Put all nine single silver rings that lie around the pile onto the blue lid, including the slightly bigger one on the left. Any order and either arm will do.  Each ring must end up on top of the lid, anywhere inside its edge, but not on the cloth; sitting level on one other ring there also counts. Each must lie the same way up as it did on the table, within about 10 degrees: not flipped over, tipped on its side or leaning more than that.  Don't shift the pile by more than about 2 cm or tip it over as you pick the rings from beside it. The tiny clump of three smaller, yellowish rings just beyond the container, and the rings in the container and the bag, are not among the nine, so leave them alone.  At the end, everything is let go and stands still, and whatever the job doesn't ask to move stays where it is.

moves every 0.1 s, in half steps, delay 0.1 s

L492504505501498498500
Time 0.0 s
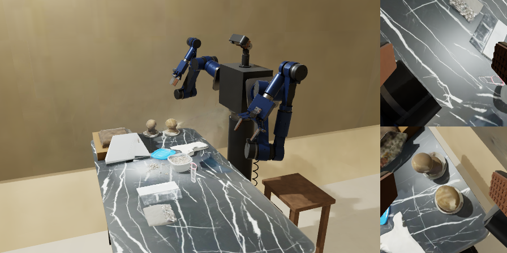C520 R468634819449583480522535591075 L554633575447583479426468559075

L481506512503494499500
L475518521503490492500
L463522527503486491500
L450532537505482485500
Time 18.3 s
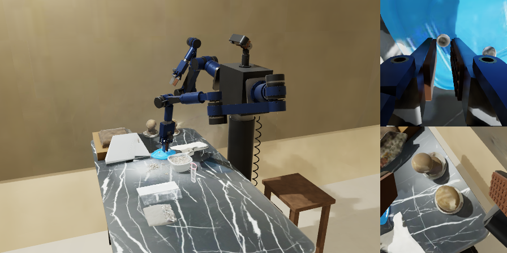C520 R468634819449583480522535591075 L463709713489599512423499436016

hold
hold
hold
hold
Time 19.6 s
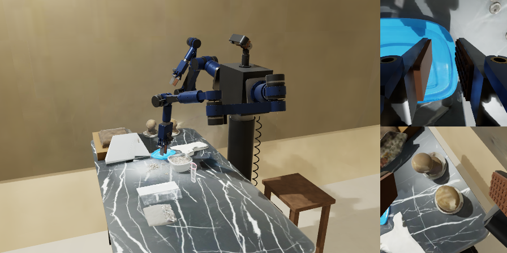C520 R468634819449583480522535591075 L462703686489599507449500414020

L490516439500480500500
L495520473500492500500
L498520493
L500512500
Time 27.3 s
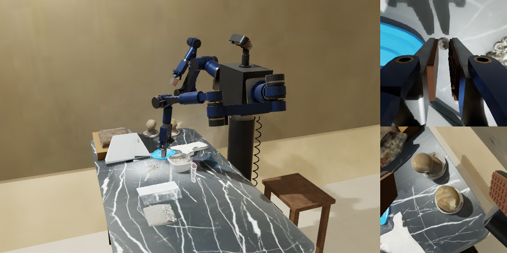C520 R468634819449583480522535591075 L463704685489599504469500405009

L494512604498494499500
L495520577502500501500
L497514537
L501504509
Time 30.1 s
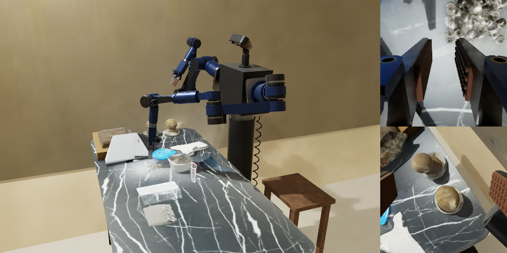C520 R468634819449583480522535591075 L444702671489599497515498401020

L487526478501492503500
L496526494
L501514498
hold
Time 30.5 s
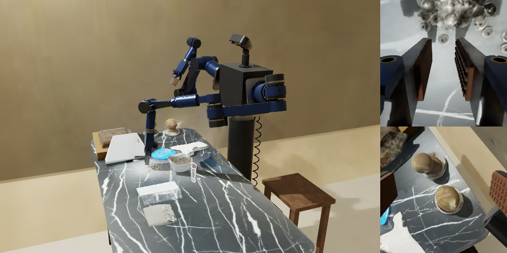C520 R468634819449583480522535591075 L441707667488599497521499402020

hold
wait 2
L499506502501500503500
L497512501
L500514500
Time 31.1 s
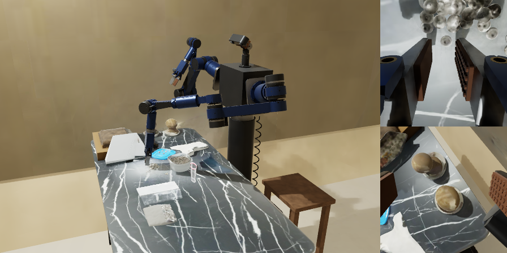C520 R468634819449583480522535591075 L441708667487599497521500402020

L499512497
L498510499499500502500
L498510499
L500506500500500500489
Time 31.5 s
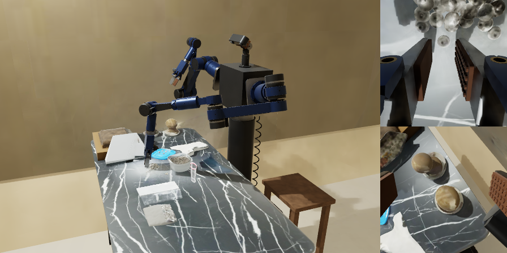C520 R468634819449583480522535591075 L440711667486599497521500402020

L500502500500500500489
L500500500500500500493
hold
hold
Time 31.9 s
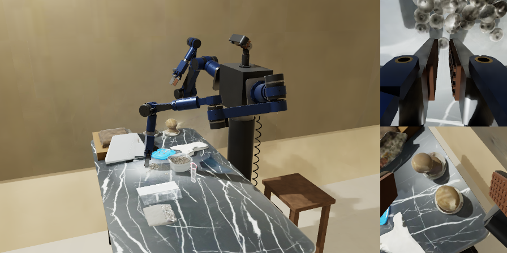C520 R468634819449583480522535591075 L440711667486599497521500402009

hold
L502484501
L506466502499500496500
L515462523499508496500
L523468547499514497500
L540478583500524500500
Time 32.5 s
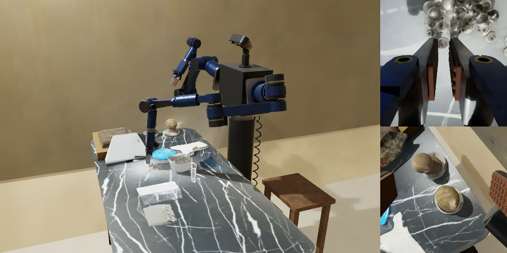C520 R468634819449583480522535591075 L443706670488599497517499402009

L554484615500532500500
L553496611500528500500
L547506604501520503500
L528514563501510503500
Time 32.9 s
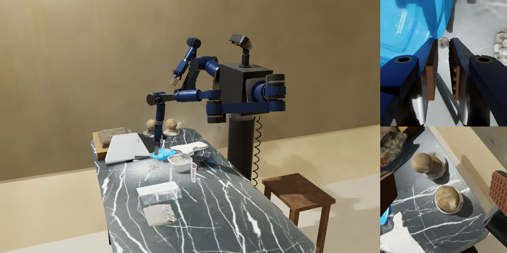C520 R468634819449583480522535591075 L454704692488599499498499400009

L511518528
L502512505
L501504503
hold
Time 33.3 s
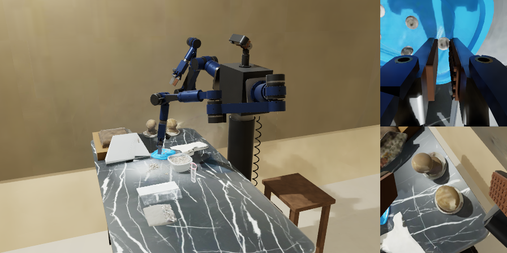C520 R468634819449583480522535591075 L456706698487599500495499400009

hold
hold
L498508499
L498516499501500503500
L500514500
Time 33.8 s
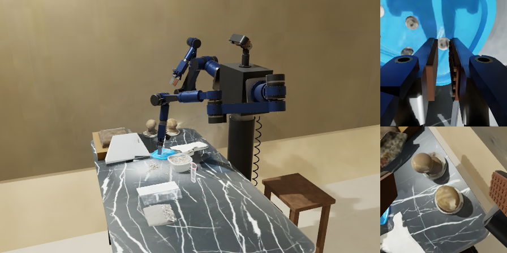C520 R468634819449583480522535591075 L456707699486599500495500400009

L500512500
L499506502500500500512
L500502500500500500512
L500500500500500500509
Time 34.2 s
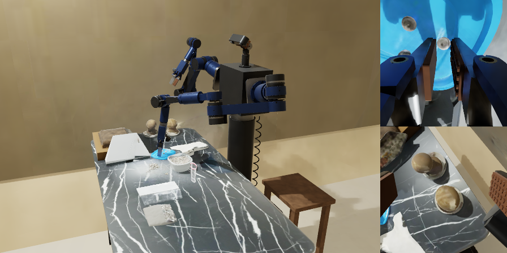C520 R468634819449583480522535591075 L456709698486599501495500400016

hold
hold
hold
L503480497
L504458495498500495500
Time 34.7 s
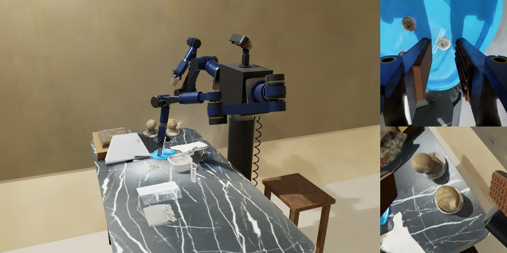C520 R468634819449583480522535591075 L456708698486599501495500400020

L483458464498512495500
L464464434499520496500
L449480407499522496500
L438494395501526496500
